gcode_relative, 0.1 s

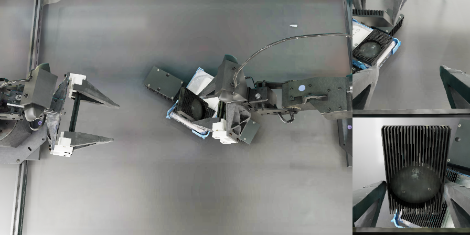R 18 -18 123, 4 80 -60, 98 -15 -13, 55. L -31 158 205, -8 -92 -38, -99 5 10, 62. Camera -158 2 784, 23 4 -97, 2 -100 -4

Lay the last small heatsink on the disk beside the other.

T1 G91 G1 X7.9 Y-5.7 Z-2.9 A-6.0 B1.2 C-1.9 S13.9
T2 G91 G1 X0.5 Y8.0 Z1.9 A4.4 B-0.5 C-0.1 S63.6
